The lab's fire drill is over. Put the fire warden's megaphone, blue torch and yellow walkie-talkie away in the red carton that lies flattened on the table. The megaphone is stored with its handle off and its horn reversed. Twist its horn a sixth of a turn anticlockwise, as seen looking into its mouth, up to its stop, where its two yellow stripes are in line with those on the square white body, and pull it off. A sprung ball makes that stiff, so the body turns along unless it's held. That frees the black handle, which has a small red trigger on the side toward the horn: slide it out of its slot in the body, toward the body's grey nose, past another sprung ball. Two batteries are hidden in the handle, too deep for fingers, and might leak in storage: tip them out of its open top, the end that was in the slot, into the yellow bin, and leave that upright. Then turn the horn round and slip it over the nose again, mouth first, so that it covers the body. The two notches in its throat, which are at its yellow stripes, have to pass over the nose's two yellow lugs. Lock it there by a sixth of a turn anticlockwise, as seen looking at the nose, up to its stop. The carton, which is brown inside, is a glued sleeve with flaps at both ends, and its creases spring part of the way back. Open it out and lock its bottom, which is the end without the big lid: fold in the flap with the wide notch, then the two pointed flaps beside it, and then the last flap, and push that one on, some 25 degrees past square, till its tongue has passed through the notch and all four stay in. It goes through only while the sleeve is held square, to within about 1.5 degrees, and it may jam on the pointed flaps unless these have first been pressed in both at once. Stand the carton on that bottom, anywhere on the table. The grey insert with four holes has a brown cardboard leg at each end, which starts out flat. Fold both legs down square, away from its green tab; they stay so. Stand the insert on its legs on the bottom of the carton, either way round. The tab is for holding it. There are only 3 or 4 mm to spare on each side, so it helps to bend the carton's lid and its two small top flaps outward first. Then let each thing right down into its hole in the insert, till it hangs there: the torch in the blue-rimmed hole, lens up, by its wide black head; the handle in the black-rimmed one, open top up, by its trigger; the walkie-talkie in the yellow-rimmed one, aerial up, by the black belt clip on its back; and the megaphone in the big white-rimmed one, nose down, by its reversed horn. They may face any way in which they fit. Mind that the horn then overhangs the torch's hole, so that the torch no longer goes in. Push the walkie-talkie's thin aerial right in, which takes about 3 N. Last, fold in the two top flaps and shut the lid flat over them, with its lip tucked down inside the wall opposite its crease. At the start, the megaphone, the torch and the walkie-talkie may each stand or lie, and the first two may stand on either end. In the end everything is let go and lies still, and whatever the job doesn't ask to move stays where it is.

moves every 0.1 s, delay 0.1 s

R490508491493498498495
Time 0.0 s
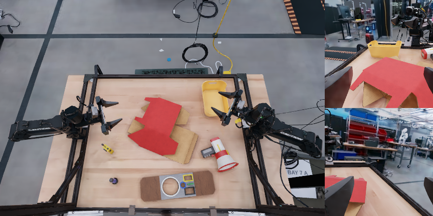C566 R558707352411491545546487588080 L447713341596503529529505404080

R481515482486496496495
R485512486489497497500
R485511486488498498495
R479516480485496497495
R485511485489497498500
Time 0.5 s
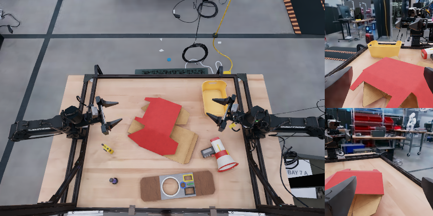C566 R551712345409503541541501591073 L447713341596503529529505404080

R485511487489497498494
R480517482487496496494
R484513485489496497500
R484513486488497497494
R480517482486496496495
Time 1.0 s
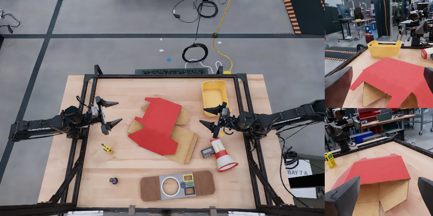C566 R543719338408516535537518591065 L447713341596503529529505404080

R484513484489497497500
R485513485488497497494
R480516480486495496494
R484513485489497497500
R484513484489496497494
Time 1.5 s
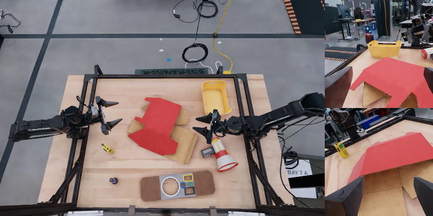C566 R534727329407529524533535587056 L447713341596503529529505404080

R480517481487495495495
R485512485489497497500
R486511485489497497494
R485513485489497497494
R484513485489497497500
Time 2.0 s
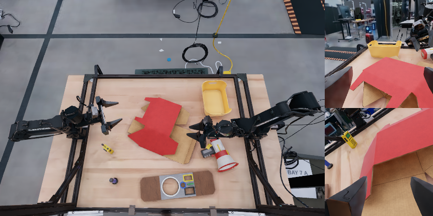C566 R527733322408538513532549581048 L447713341596503529529505404080

R491508491493498498500
R493506493495498498494
R493507492495498498494
R492507492494498499500
R494506494495499499500
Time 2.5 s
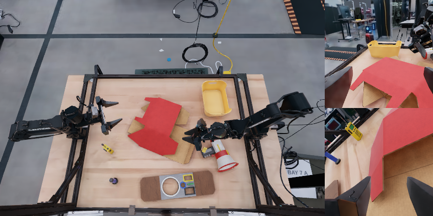C566 R522737317409542504531558575041 L447713341596503529529505404080

R495505495496499499500
R496504496497499499500
R497504496498499499500
R497503496498499499500
R497503496497499499500
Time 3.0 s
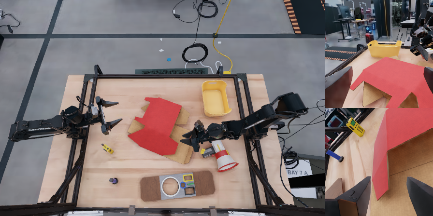C566 R520739314410543501530562573041 L447713341596503529529505404080

R496503497497499499500
R498503498
R499502499
hold
hold
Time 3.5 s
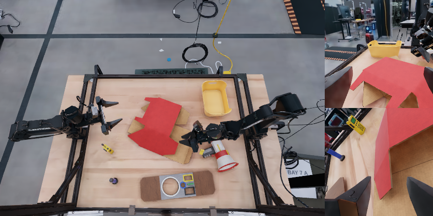C566 R519740313410544498530564571041 L447713341596503529529505404080

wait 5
R486504500
R472509499
R470508500
R474509499
R478510499
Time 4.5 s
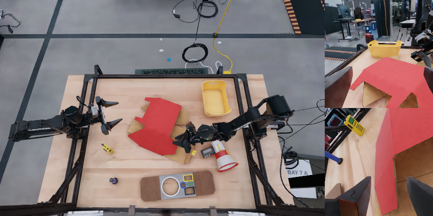C566 R510743313411545499531564571041 L447713341596503529529505404080

R480509499
R487505500
R490503500499500501490
R491503499499499500490
R491504499500499500494
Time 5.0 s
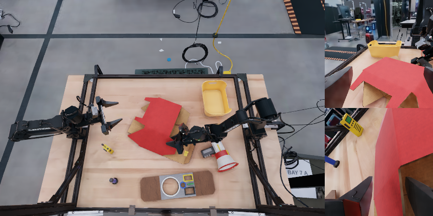C566 R502747313410544498530564570034 L447713341596503529529505404080

R492503499
R494502499
R495497497500500500477
R497494495500500500477
R498495496500500500479
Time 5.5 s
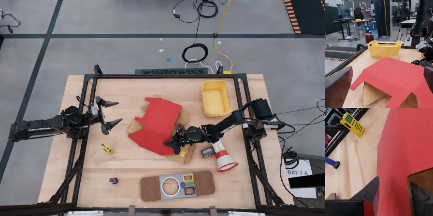C566 R499747312411545497530564571015 L447713341596503529529505404080

R499497498500500500492
hold
R501501501
R501502501
hold
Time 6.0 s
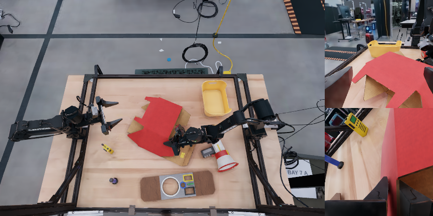C566 R498746310410544497529565570005 L447713341596503529529505404080

R501501501
R501501501
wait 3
R502491500504499498497 L511494497500504506488
R503480499509498497497 L521487494499508512488
R503481498513497496497 L526482493498510514481
R504487498516497495500 L527485492499510516488
R504491498516497495500 L527486493499510516482
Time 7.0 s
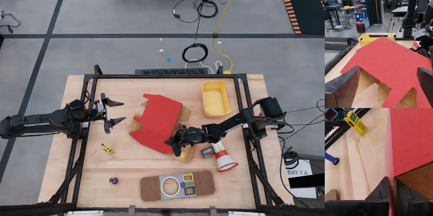C566 R500742311413550501531553579003 L454708339596519519518507402061

R503491498516497495500 L527486492499510516488
R503493497516496494499 L526486493498510516481
R504494498516496494499 L526486492498510516487
R504494497516496495499 L526485493499510516481
R504495498516497495499 L526486492499511516487
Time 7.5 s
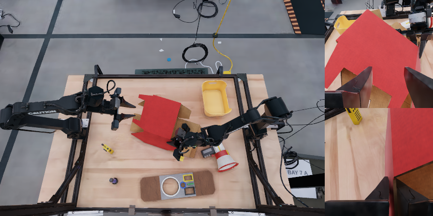C566 R502740310419558511529524593003 L468702336588547502499506400033

R501496498510498497499 L515491496499506509493
R501496498508498498499 L513492496499505508488
R501496499509498497499 L515492496499506510488
R501496498510498497499 L516490496500506510492
R500497499506499499499 L510494497500504505500
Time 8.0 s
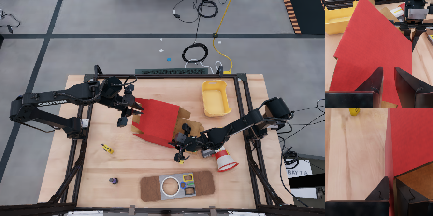C566 R504739309423561519526503597003 L476698333577564491486503401012

R499498499 L507496497500503504488
R498497500 L507496498499503505488
R499498499 L508495497499503505500
R499497499 L507495498499503504500
R499498499 L505497499500502503500
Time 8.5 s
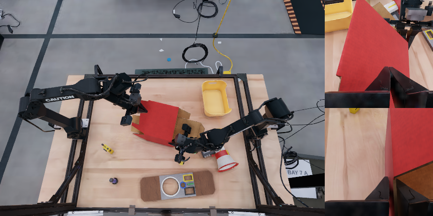C566 R504739309423560521525499597003 L480696332570570487481501402000

R499498500 L504498498500502502500
R499498499 L504497499500502502500
L504497499500502503500
L504497499500502503500
L503498499
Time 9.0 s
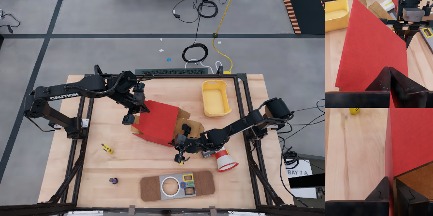C566 R504738309423560520525499597002 L482694331566573484477500403000

hold
hold
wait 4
R500501499500499500499 L504509511
R499503498500498500499 L508519522
R499504497500498501499 L509526528
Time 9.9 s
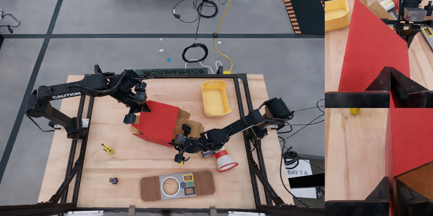C566 R504738309422560520525500597002 L484696334566574484477499403000

R499503498 L506516517
L504517515
L505523519
L506529525
L503518515
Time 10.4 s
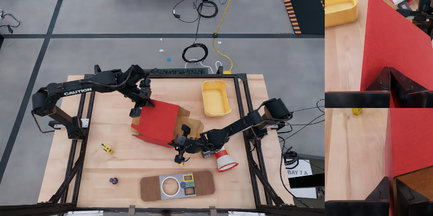C566 R504739308422559519524500597002 L487707344566574483476499403000

L503520511
L503528512
L504536516
L502523510
L501522506
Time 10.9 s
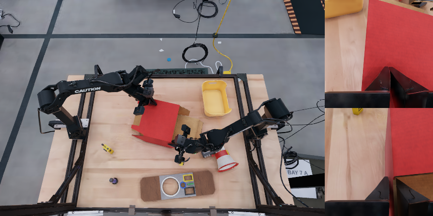C566 R504739308422559519523500597002 L489719351566574483477499403000

L501528505
L501529504
L500521503
L486510495500500499500
L473502488
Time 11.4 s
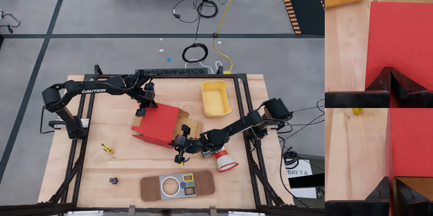C566 R504739308422559519523500597002 L488729353566573483476499403000

L470500486500500499500
L473501488499500498500
L475502488
L484508493498500495500
L493513497498500492500
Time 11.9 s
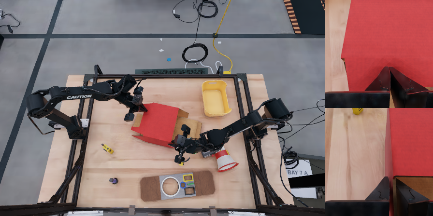C566 R504739308422559519523500597002 L476730347568571482476499403000

L501517499497500487500
L506518497496501485500
L510517496495501484500
L513514495495500484500
L495507503498500494514
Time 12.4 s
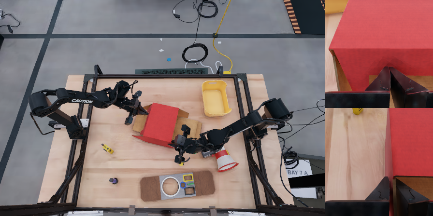C566 R504739308422559519523500597002 L478737346583551479476499403000

L477503510501500503512
L477501510501500505510
L482502510501500504527
L484501511501500505527
L484502511502500505516
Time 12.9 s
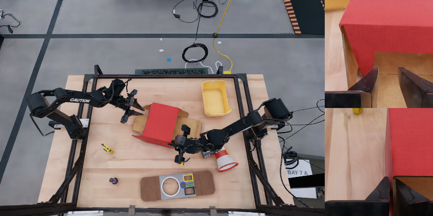C566 R504739308422559519523500597002 L470739350582552479476498403029

L491501505
L494502505501500503540
L495502506501500503540
L495502507501500503529
L496502506501500503509
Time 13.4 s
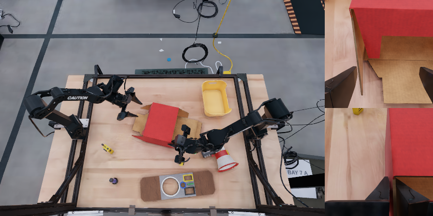C566 R504739308422559519523500597002 L466739353579558480476499403074

L497502505
L497503504500500502500
L497503504500500503500
L497502504
L497501504501500502500
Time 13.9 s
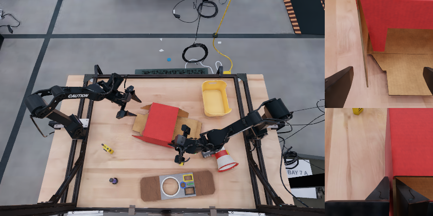C566 R504739308422559519523500597002 L464740355577561480476498403078

L498502502
hold
hold
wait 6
L506513498
L512527496
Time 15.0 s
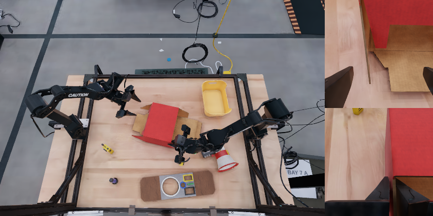C566 R504739308422559519523500597002 L464742356576562480475499403078

L512528496
L508518492
L506511489
L506506477
L507502468
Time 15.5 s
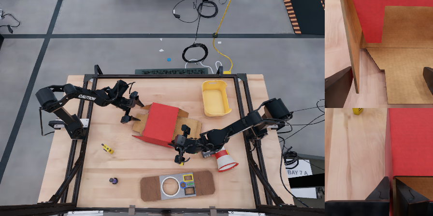C566 R504739308422559518523500597002 L468751352576562480475499403078

L513501466499499500500
L519499469
L501490485500500500500
L479484499501500502500
L474485505
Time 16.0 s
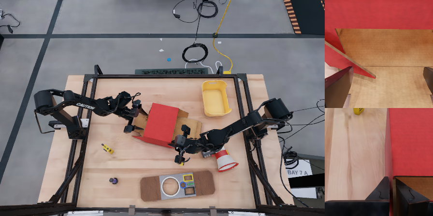C566 R503739308422559519523500597002 L471749340576563482477499403079

L481490498500501504500
L487489493501501503500
L489487481501500505500
L491486472502499507500
L494489476501499506500
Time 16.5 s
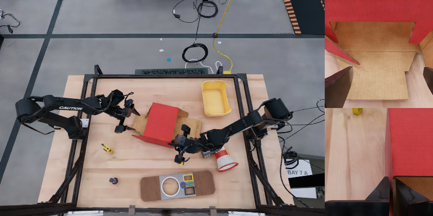C566 R503739308422559519523500597002 L463743336571568482476499403079

L496497484501500504500
L498502486501500503500
L499511488501500503500
L500519492501499503500
L503522499
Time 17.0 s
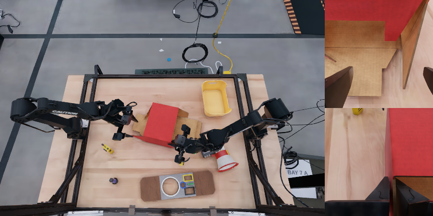C566 R503739308422559519523500597002 L461745328565574483476499403079

L505522505500500499500
L508513516499500494500
L511505523498501491500
L513500530497501489500
L513500533497500488500
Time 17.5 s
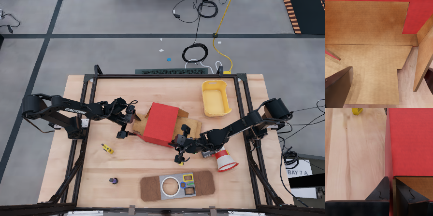C566 R503739308422559519524500597002 L464752334570569482476499403079

L517499518499500493500
L521499502
L523500495
L523500494
L520499495
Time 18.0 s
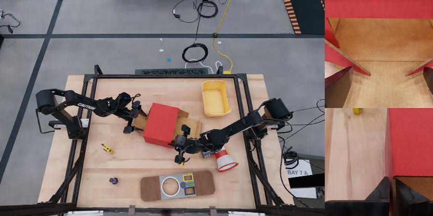C566 R504739308422559519523500597002 L473752339575563481476499403079

L516499496
L513499498
L513499498
L494498502500500498500
L475498507
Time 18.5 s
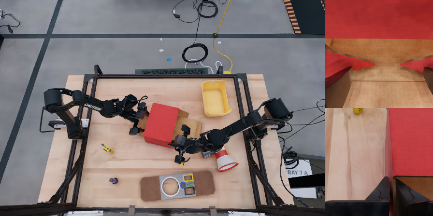C566 R504739308422559519523500597002 L479752337575563481476499403079

L471500507
L471499507499500498500
L471499507
L472500507
L485499503
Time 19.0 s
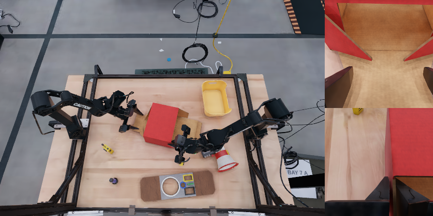C566 R504739308422559519523500597002 L465752341578560481477498403079

L487501502500500499471
L487501503500500498471
L486502504500500499481
L490501503
L492501502
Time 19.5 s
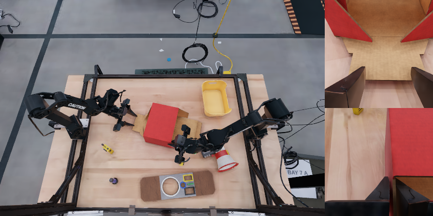C566 R504739308422559519523500597002 L459752343578559481477499403050

L493501501
L494501501
L495501501
L495501501
L495500501500500499500
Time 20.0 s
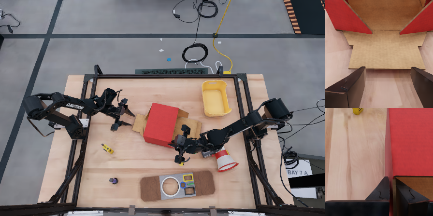C566 R504739308422559519523500597002 L455753343578559480477499403050

L495500501
L498500501
hold
hold
hold
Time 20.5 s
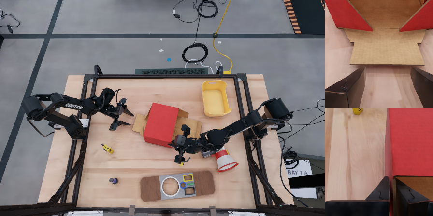C566 R504739308422559519523500597002 L454753344579558480477499403050

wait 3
L502512499500500499500
L505525498499500498500
L511519496499500497500
L516508495499500497500
L517490496
L515478497500499498500
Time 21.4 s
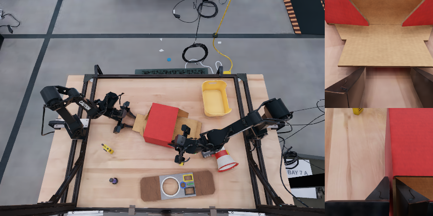C566 R504739308422559519523500597002 L459758342581554480476499403050

L516474496499500497500
L520474495499500496500
L524479495499500496500
L526483494499500496500
L526490495499500495500
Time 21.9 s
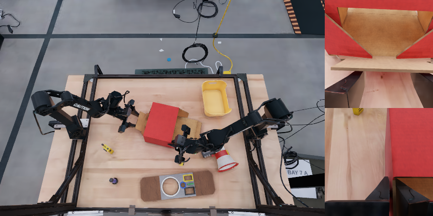C566 R504739308422559519523500597002 L468749340583551479477498403050

L525496494499500496500
L519500496500500497500
L514501497500500498500
L510503498500500498500
L511503498
